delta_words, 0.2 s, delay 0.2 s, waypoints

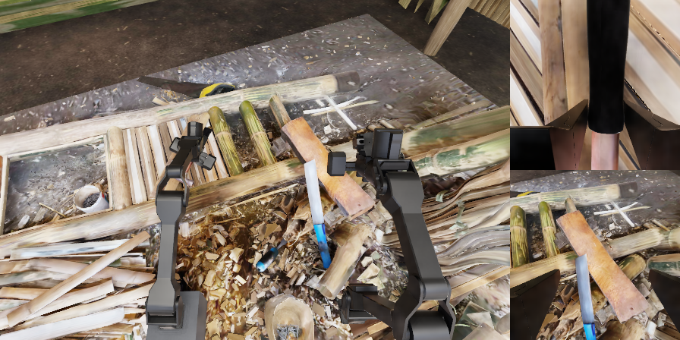R 289 621 462, 1 64 77, 100 -1 0, 86. L -258 957 713, -24 85 47, 87 40 -28, 28. Camera 1100, 1 83 56, 100 -1 0

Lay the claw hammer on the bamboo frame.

R up 1 tipaway 0 L down 8 tipaway 0 close 28
